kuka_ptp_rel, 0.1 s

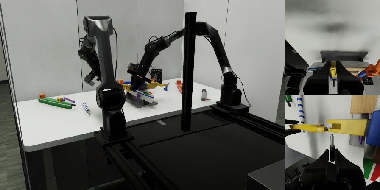R joints 44 117 -81 29 41 25, 284 68 108, 1 49 -87, 1 -87 -49, 10. L joints -2 105 -66 -38 58 -72, 337 167 118, 0 -53 -85, 100 0 0, 9. Camera -816 626 453, 84 -46 -29, -49 -87 -1

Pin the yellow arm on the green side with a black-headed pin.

R: GRIP(0.0)
L: PTP_REL {A1 -0.18, A2 0.14, A3 -0.06, A4 -0.06, A5 -0.16, A6 -0.07}
L: GRIP(0.0)
